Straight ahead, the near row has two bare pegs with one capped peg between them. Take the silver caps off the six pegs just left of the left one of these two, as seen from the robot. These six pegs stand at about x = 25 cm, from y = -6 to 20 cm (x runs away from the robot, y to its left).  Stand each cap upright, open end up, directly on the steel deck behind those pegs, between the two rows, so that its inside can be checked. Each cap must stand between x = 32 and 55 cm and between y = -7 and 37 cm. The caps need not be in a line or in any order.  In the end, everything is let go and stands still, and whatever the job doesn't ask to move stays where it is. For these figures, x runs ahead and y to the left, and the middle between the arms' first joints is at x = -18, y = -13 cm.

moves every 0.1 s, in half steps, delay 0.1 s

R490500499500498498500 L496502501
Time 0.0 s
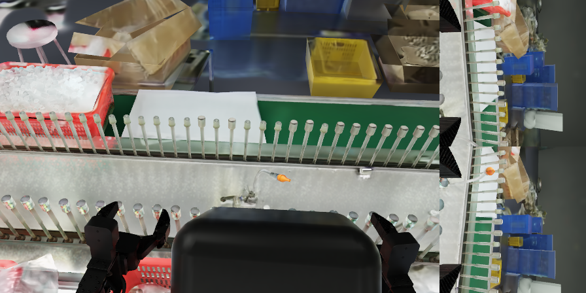C548 R571675357490524597600500510106e581653209 L457675363517525595598500482106e434655218

R480498499501494494500 L493504502502498499500
R458496495503488488483e556486506 L484510506506498500480e463492507
R442494493504484485483e567484511 L479518509506496500480e452490510
R426498491503478482472 L477524509506498500468
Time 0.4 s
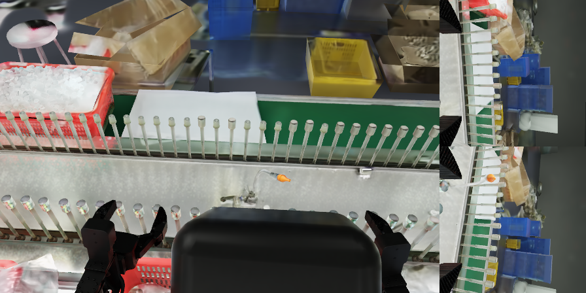C548 R566674356487523597599494515100e586652210 L454676364516522596599500484098e431654218

R424496491503478482479 L479522509509496498476
R425494493505480481474 L475522510508496500471e476500514
R425492493505480481482 L474522512508496500480e469500517
R423494495505478481474 L476522512508496500471
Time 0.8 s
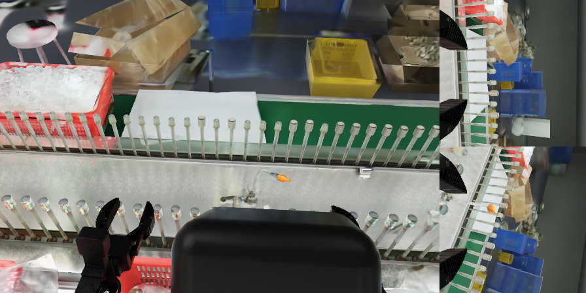C548 R552674355477523594594479528070e595652213 L449679366513515598599500487064e427654220

R425490495505478481481 L476524512509496498479
R423492501505476479484 L471524515509496498483e490512522
R424490505506474477492 L470528519507496498492e483512527
R425490510506474475500 L472528520506496500500
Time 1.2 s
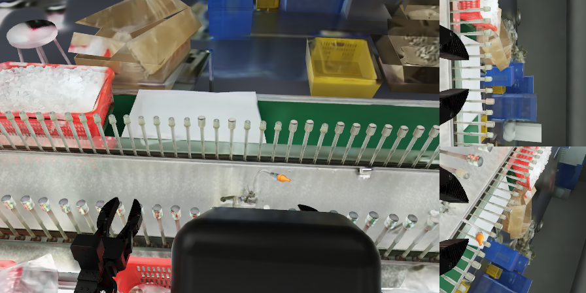C548 R537673354466525591584464541047e601654222 L444683369510508599599500490038e425656224

R426488514506474475500 L475526518506496500500
R430488515506474477500 L480522515
R436488515507476479500 L482520514504498499500e490508522
R448490511507480481500 L485514511e486506521
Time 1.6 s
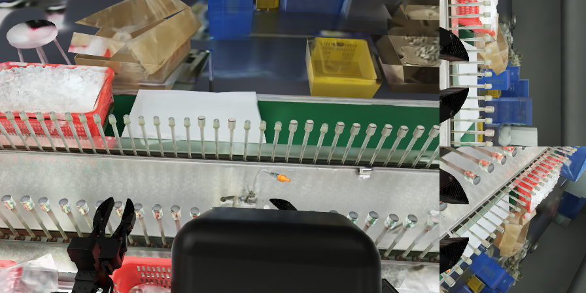C548 R524672357455529585567449553045e604660236 L439687372508504600600500492036e425659228

R454494511504482483500 L487516509502500500500
R461494508503484486500 L490510508
R467494508503486488500 L492510508502498499500
R474498506502490490500 L492508508
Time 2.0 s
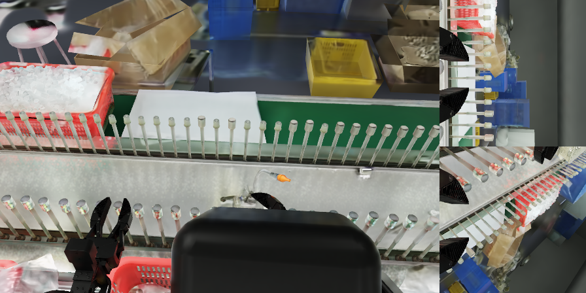C548 R515671358449532580554440559045e605662248 L436690374507502600600500493036e423660231

R478498507504492491500e492508525 L492512508502500499500e494504515
R481500503502492492500 L492510506e490504514
R481498503501494494500 L492510506502500500500
R484496504501496494500 L497506503
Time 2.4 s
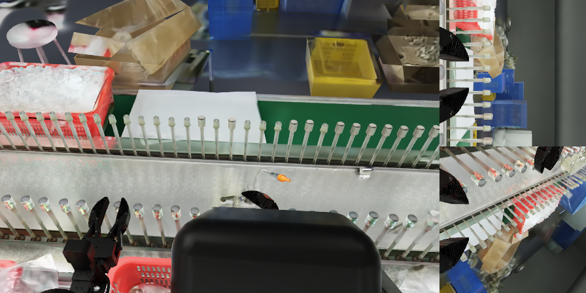C548 R511671359446534577547436561045e604664253 L434691375507500600600500493036e423661233

R483498502501494496500 L500504502
R484498504501494496500
R486498505501494494500
R491498504
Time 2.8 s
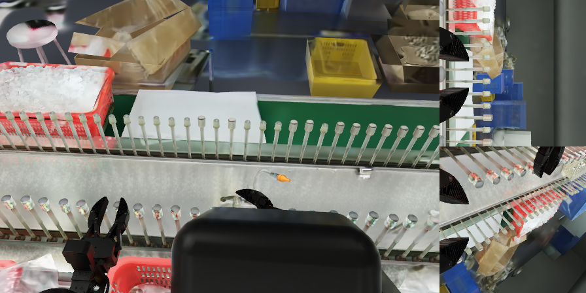C548 R508671360445536575542434562045e604664257 L434692376507500600600500493036e423661234

R493498502
R496500501
Le491498504
Le491498504
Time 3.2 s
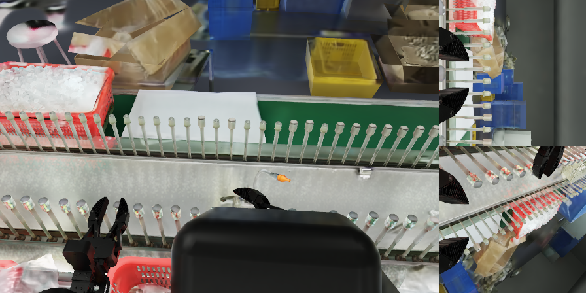C548 R507670360444536575541433562045e603665259 L434692376507500600600500493036e423661234

hold
hold
hold
R500500500515490481500 L498512501
R500500500528482462500 L497522503
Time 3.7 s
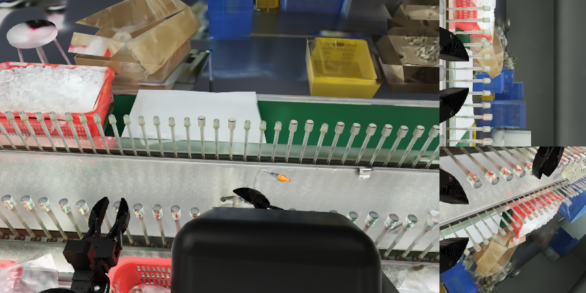C548 R507670360444536575538431561045e605664260 L434692376507500600600500493036e422661235

R499504498542472443500 L499534506
R495502497551464431500 L500536506
R499506498553462423500 L503534505
R499506498555464423500 L503530505
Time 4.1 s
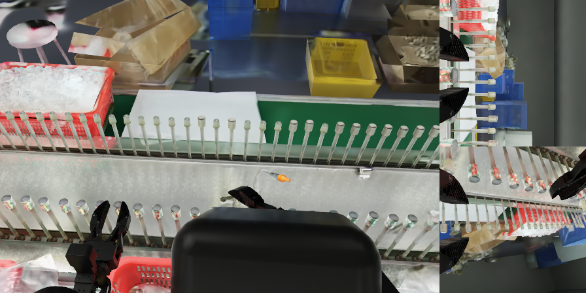C548 R507670360444536575485407533045e615655272 L433699377506500600600500494036e424664238

R500506498554464425500 L503524505
R502508499552464425500 L503522505
R503504503555464423500 L503516503e494504515
R503502503557464424500 L503516503e490502514
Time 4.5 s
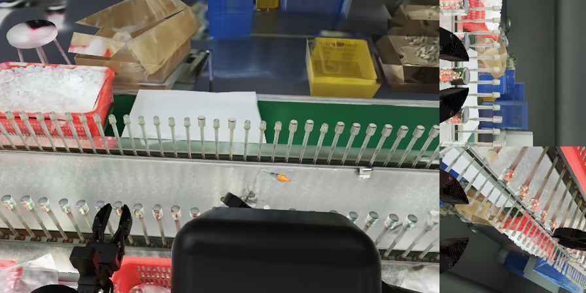C548 R506670360444536575434426486045e622645280 L433704377506500600600500494036e426665241

R503502503551468431500 L501514502
R505502503545470437500 L501514502
R503498503526482463500 L500512500
R503496503509494488500e502498500 L502512500
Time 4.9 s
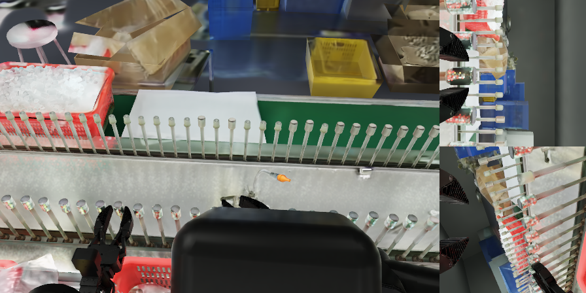C548 R507670360444536575417467455045e624639286 L433706378506500600600500494036e425666243

Re500506494 L504512501
L504510501
L502504500
Le491498504
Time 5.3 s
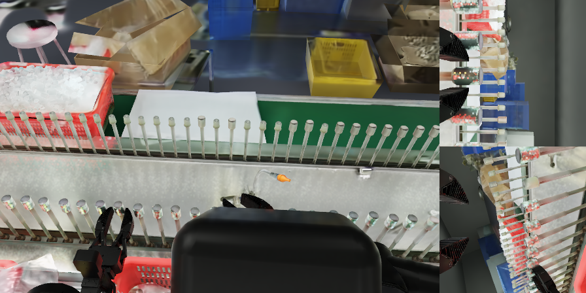C548 R507670360444536575417468454045e624639286 L433708378506500600600500494036e426667244

hold
hold
hold
hold
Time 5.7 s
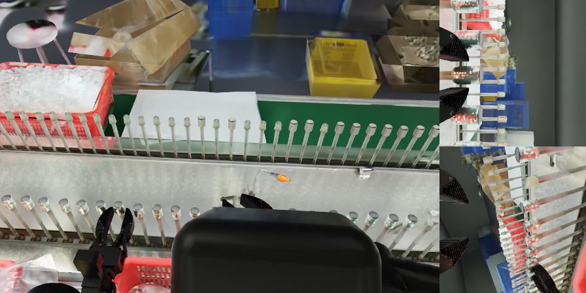C548 R507670360444536575417468454045e624639286 L433708378507500600600500493036e425666244

L500500500500500500480
L502500500500500500480
L500500500500500500485
L500500500500498500491
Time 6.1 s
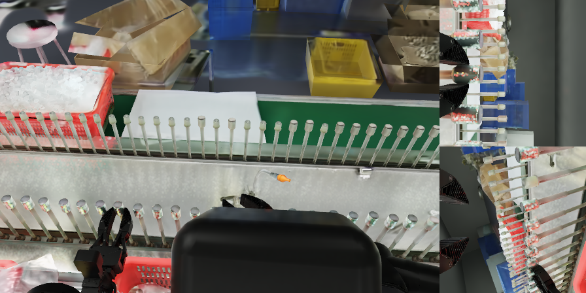C548 R507670360444536575417468454045e624639286 L434708378507500600600500493026e425666244

L500488500500500500491
L500474500500500500491
L498448500
L500430498
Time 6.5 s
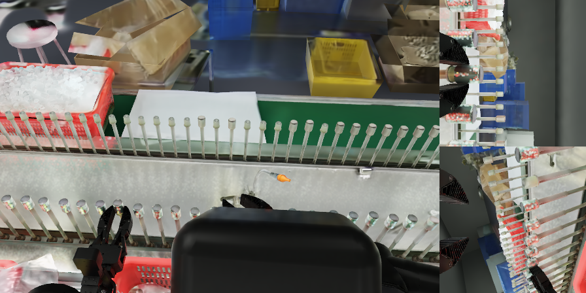C548 R507670360444536575417468454045e624639286 L434705378507500600600500493026e423665243

L500430498
L515436498500508502490
L530440497495514503490
L550460498493522504490
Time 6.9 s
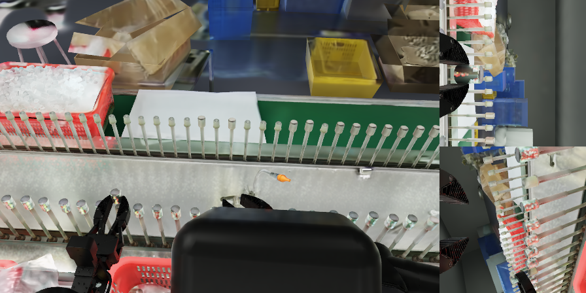C548 R507670360444536575417468454045e624639286 L436692378510502600600500490026e417660238

R500500502 L567482497490528506490
R491502512507500504500 L573496496490530508490
R482504522514500510500 L578496495490532508490
R473514532519500515500 L577496497488532505490
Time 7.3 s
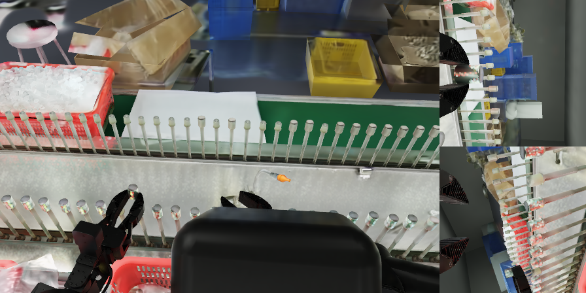C548 R505669363443529577419468451045e622642285 L451689377531511594595504468026e408655241

R469516540524500521500 L577492499488532505490
R472520538522502520500 L577492499490532506490
R475522535519502515500 L577492497490532506490
R478518529513500512500 L575494497490532506490
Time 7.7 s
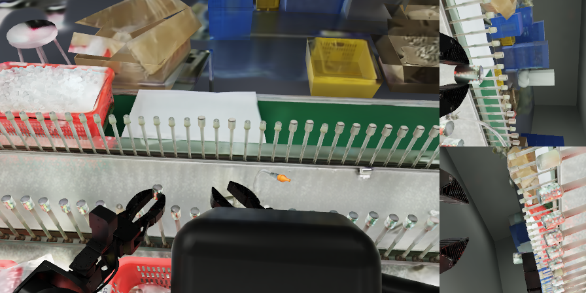C548 R499670371440507580423466445045e615650285 L466689377551521584585503448026e402652248

R483514527510500509500 L575492499490532506490
R486508523507502506500 L572494500490530506490
R486504521 L570490500492530506490
R489500518 L560492499493526504490
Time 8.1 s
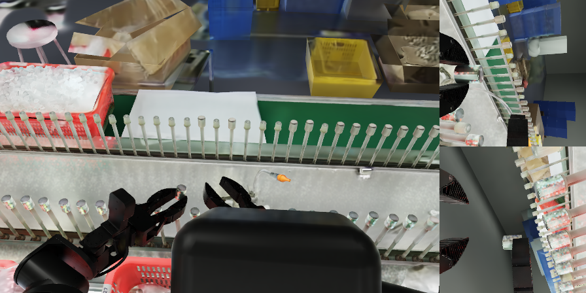C548 R496672375440501580425466444045e609655286 L478689376565528571573502432026e398651257

R492498516 L552492499495522505490
R492498514 L544492499495518503490
R492498514 L537488501495514503490
R495498511 L522490502498508501490
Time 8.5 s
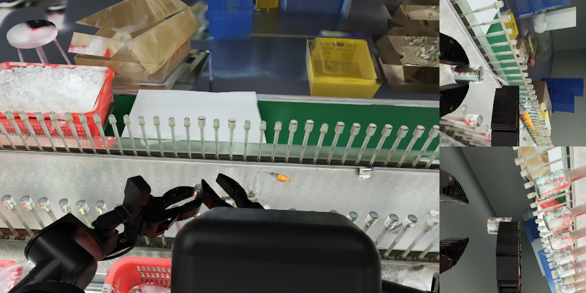C548 R493672377440501580425466444045e606656288 L488688376574534558562500422026e398651265

R498498510 L514484502
R498498508 L510482501
R498498508 L510480502
R498498508 L507482504
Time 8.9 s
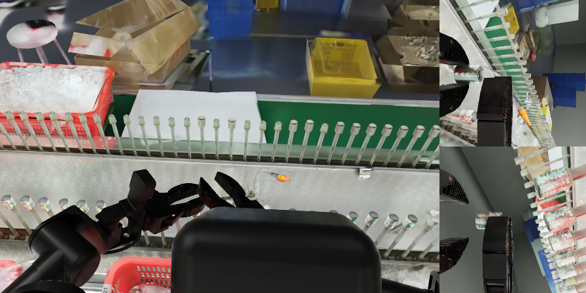C548 R493672378440500580425466444045e606656288 L491686376575534557561500420026e398652268

R498498508 L507482506
R499498506 L505486503500502500490
R499498506 L503486503
R497498505 L503486503
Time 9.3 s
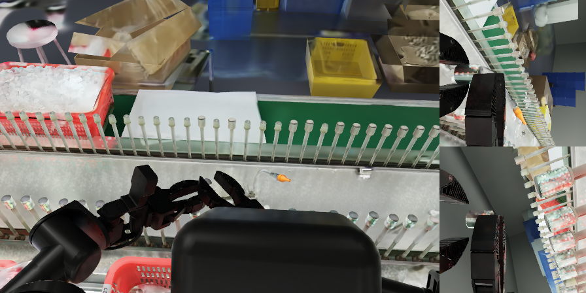C548 R493672379440500580425466444045e605656289 L492683377575534556560499420026e398651269

R499498506 L503486503
R501498504 L501492502
R501498504 L500496502
hold
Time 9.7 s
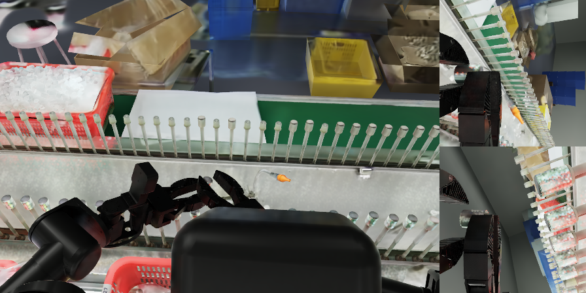C548 R492672379440500580425466444045e605656289 L492682377575534556560499420026e398651270

hold
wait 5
L500496500
L502492500
R500500500500500500486 L501490502
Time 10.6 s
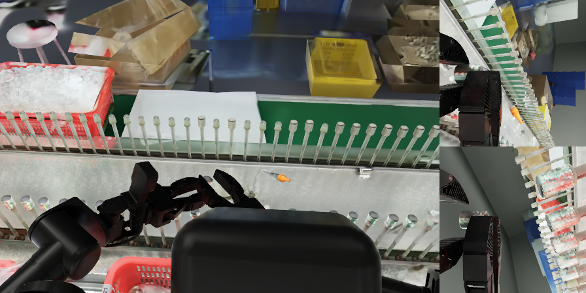C548 R492672380440500580425466444045e605656289 L492681377575534556560500420026e398651270

R500500500500500500486 L501490502
R500500500500500500474 L500494500
R500500500500500500481
R500500500500500500487 L500500500500500500517
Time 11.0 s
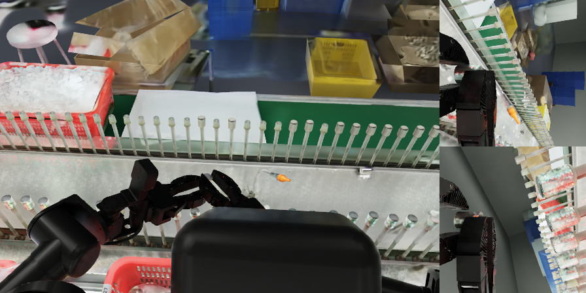C548 R492672380440500580425466444028e605656289 L492680378575534556560500420026e398651271

R500502500500500500491 L500502498500500500517
R500502500497500503491 L493498494500500500514
R500500500494500507491 L487496488500500500506
R500498498476500535490 L477490484
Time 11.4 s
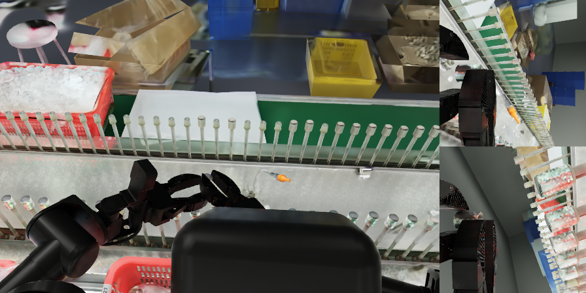C548 R492672380440501580425463445026e604657288 L491679377575534556560500420041e396649269

R499500498458500559490 L471488478
R501504496447500571490 L479476484
R500500498447500571490 L492472490
R502498499465502549490 L499476498
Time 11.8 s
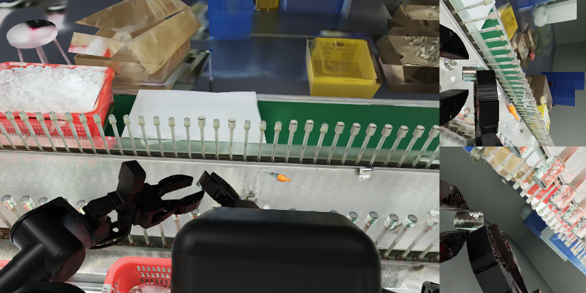C548 R492672380439501580450422462026e602660285 L487676374575534556560500420042e393646267

R500498498472502538490 L500482500
R500500498472500538490 L502482500
R500496498475500535490 L503480503
R502500499478502529490 L503484505
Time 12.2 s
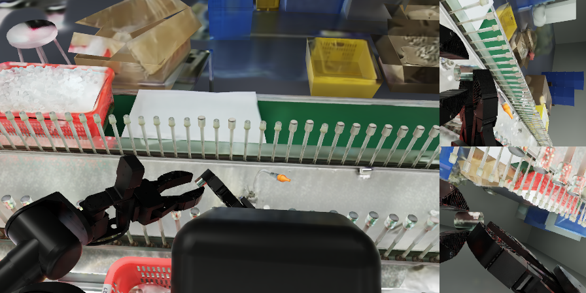C548 R492672380440501580478404484026e600663280 L488671374575534556560500420042e392644267

R500500498480500528490e490514477 L501486502
R499502498462500550490 L505490505
R502500499444502572490 L509494506
R502496499454502565490 L509498504
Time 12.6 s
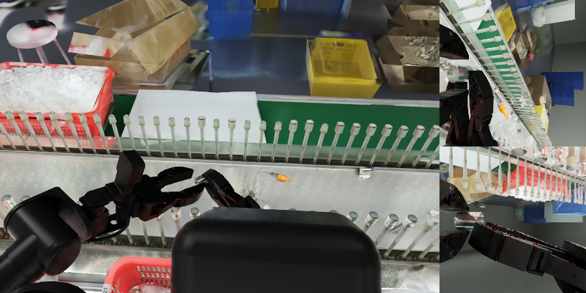C548 R492673380440501580507400507026e598665276 L488669375575534557560500420042e392644268

R504496499467502547490 L506502501
R504502501482502522490 L504502501
R502500500497500505490
hold
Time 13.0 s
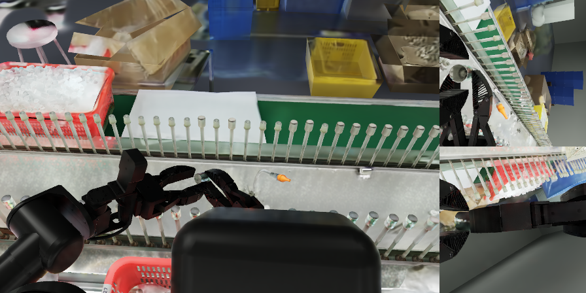C548 R492672380440500580533409525026e595668272 L489669375575534556560500420042e392645269

hold
hold
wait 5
L501502502
L503504505
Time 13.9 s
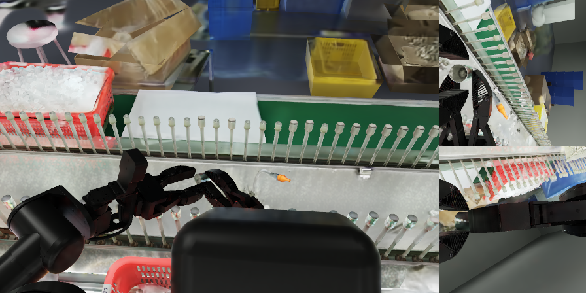C548 R492672380440500580533409525026e595668272 L489669375575534556560500420042e393645270

L503504505500500500489
L503502505500500500489
L501500502500500500477
L502500500500500500482
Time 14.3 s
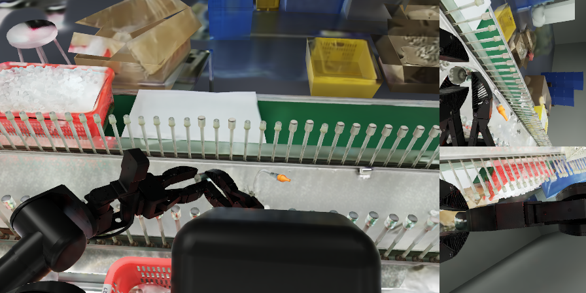C548 R492672380440500580533409525026e595668272 L490670376575534557560500420031e393646270

R500500500500500500520 L500500500500500500487
R500500498500500500520 L500500502500500500491
R506500491500500500516 L494500509500500500491
R511500482500500500507 L488500515500500502491
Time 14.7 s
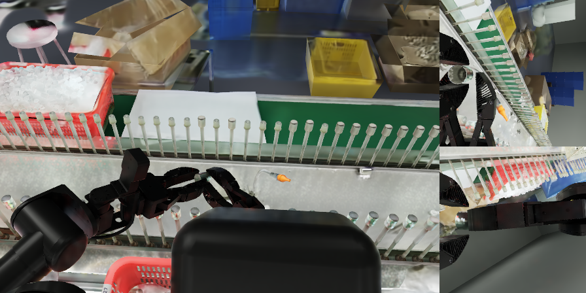C548 R492672380440500580533409525040e596667271 L490670376575534557560500420026e393646271

R523500469497500497500 L475508526499502506490
R531500459493500496500 L464516534498506508490
R534498457486502490500 L453530537495506513490
R531498459481502487500 L451536537494506517490
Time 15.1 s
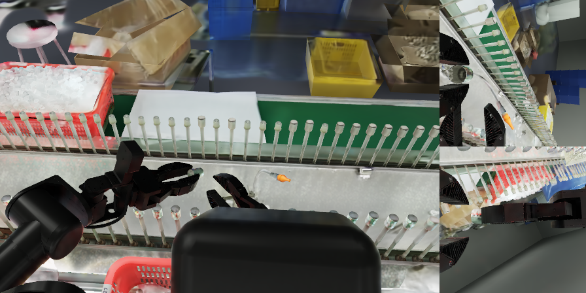C548 R497672373440505580531409529044e601665267 L484673382575538554558501419026e393645275

R524488463482500489500 L451538537493508519490
R522490471484500490500 L451540537493510521490
R519492476488500491500 L449538538493508521490
R516494479490500491500 L451538539493508519490
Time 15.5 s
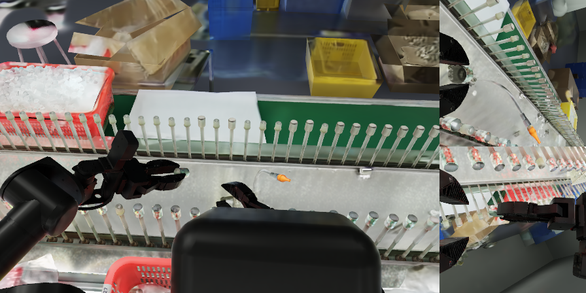C548 R502671366441520578523411540044e606663263 L474681389572551547553504415026e392641283

R513496483489500493500 L451538537493508519490
R510496484491500494500 L451538537493508519490
R510496486493500494500 L454536536493508519490
R507498487493500496500 L454538536494508517490
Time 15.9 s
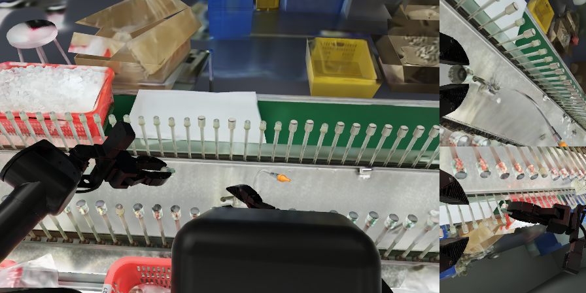C548 R505671363443529576518413547044e608662263 L463690397566565539546507411026e395639292

R507498487493500496500 L456538536494510517490
R507498487493500494500 L453540537493508519490
R504496491495500497500 L456538534493508521490
R504496493497500497500 L458540526491510520490
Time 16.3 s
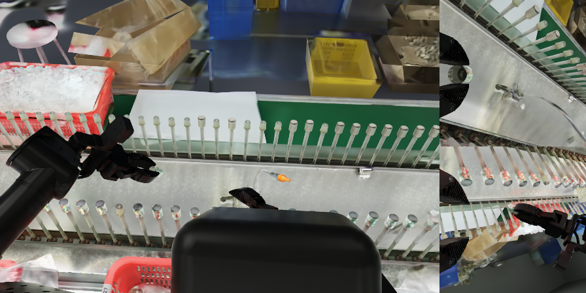C548 R507671361444534575515415550044e609661263 L454698403559574533540508409026e398639300

R503498497 L462546513490512524490
L463552501489514528490
L470554490488516530490
L471556484488516532490
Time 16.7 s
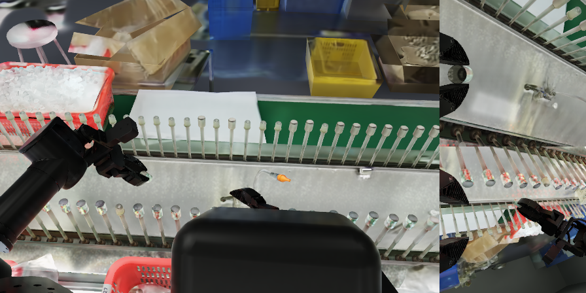C548 R507671360444536575514415551044e609661263 L445709404544587520528508404026e403637308

L472556482487516534490
L472558482487516534490
L473558483486516531490
L472558482486514531490
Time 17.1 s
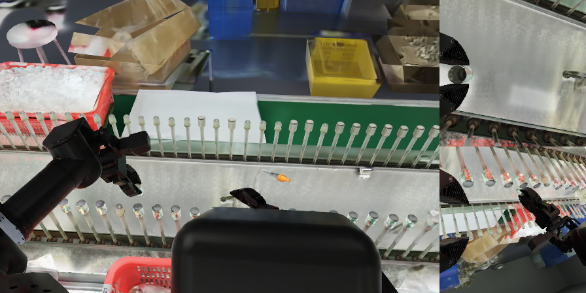C548 R507671360444536575514415551044e609661263 L439720401526596510517505402026e408637314

L477554486489512526490
L483554487491510520490
L488550489495506511490
L496544491
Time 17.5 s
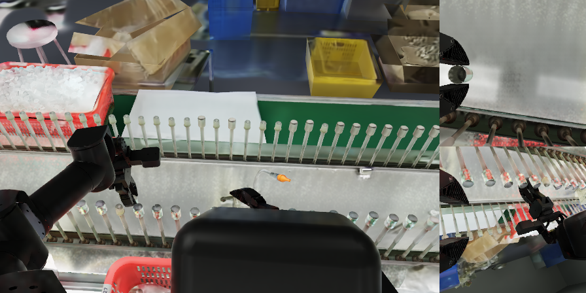C548 R507671360444536575514415551044e609661263 L435731399510600502509501400026e415638318

L496538493
L498536491
L500530494
L500526494
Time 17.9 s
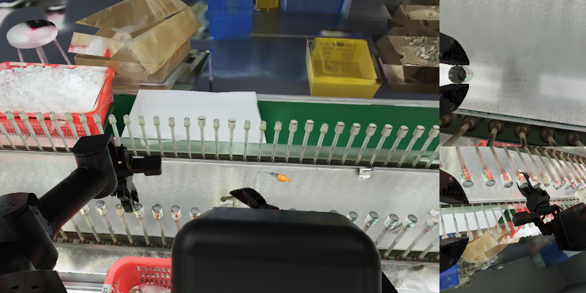C548 R507671360444536575514415551044e609661263 L434738398509600502508501400026e418641319

L501520496
L499518496
L499518496
L499518496
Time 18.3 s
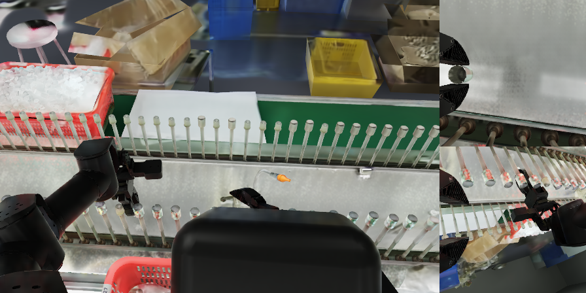C548 R507670360444536575514415551044e609661263 L434742398509600502508501400026e421642319

L501516496
L500514498
L500512498
L500508498
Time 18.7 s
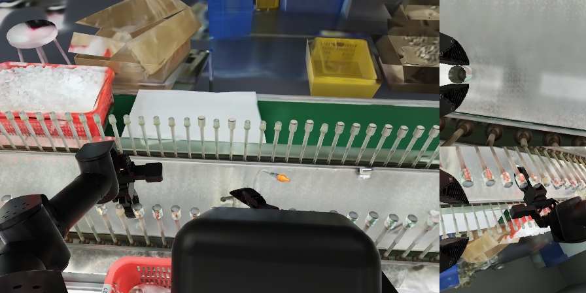C548 R507670360444536575514415551044e609661263 L434744398509600501508501400026e422642320

hold
hold
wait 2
L500506500
L500512500
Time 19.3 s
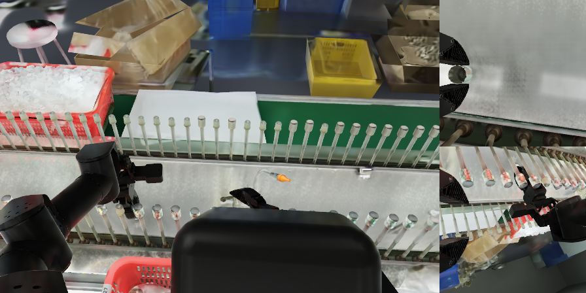C548 R507670360444536575514415551044e609661263 L434745398509600501508500400026e423643320

L500510500
L498508500
L500510500
L500512500
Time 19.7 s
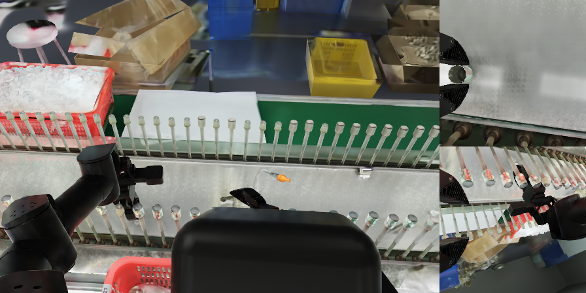C548 R507670360444536575514415551044e609661263 L434747398509600501508500400026e425643321

L500500500
L500500500
hold
hold
